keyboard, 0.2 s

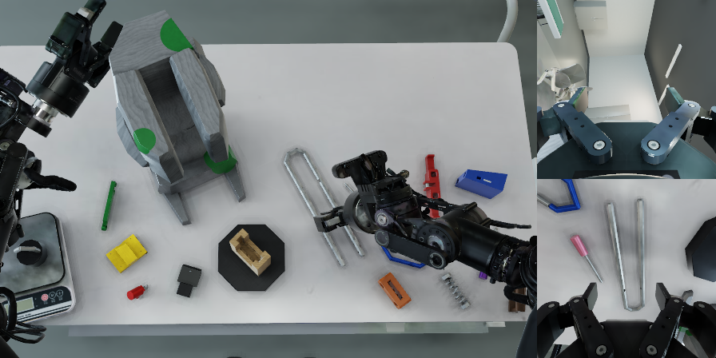R 140 1089 252, -18 96 23, -92 -8 -38, 77. L -233 779 482, 52 -13 84, -5 -99 -13, 87. Camera 1183, 0 96 28, 100 0 0

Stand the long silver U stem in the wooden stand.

R> a5 f18 s6 i1 q4 l3 x1
